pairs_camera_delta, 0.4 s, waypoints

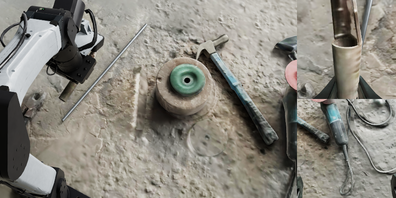R 352 113 501, 20 -7 98, 88 44 -15, 98. L -179 -58 799, 0 31 95, 88 46 -15, 21. Camera 804, 0 -35 -93

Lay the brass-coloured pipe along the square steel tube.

R: grip=+1 | L: position x=-118 y=-79 z=+33 rotation rx=-1.7 ry=+4.3 rz=+15.0 grip=-11
